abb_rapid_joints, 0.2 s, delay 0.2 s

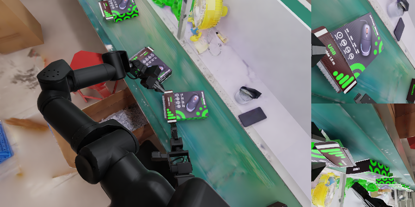R joints 12 -13 53 -108 95 1 20, 248 177 83, 55 74 -38, 22 31 93, 34. L joints 41 74 16 -100 35 -5 -53, 333 365 126, 27 -70 -66, -93 -36 0, 0. Camera 93 144 920, 20 22 -95, 74 -67 0
T_ROB_R: MoveAbsJ [11.6,-12.7,53.4,-107.9,94.9,1.1,19.9], vmax, fine, tool0;
T_ROB_R: g_MoveTo 33.8;
T_ROB_L: MoveAbsJ [41.4,73.8,15.9,-99.7,34.9,-5.0,-52.7], vmax, fine, tool0;
T_ROB_L: g_MoveTo 0.0;

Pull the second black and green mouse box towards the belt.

T_ROB_R: MoveAbsJ [6.3,-10.0,56.2,-99.1,92.5,3.8,16.5], vmax, fine, tool0;
T_ROB_R: g_MoveTo 34.0;
T_ROB_L: MoveAbsJ [44.4,73.3,17.8,-107.6,33.4,0.1,-48.3], vmax, fine, tool0;
